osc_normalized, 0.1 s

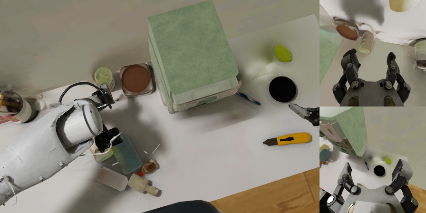R 355 -452 235, 88 36 -30, 37 -93 -1, 120. L 518 77 126, 45 -13 -88, -6 98 -18, 82. Camera 195 -18 1213, 22 -7 -97, -29 -96 0

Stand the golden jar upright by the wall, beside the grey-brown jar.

[0.000, 0.000, 0.000, 0.000, 0.000, 0.000, -1.00, -0.125, 0.069, -0.019, -0.106, 0.050, 0.029, -0.40]
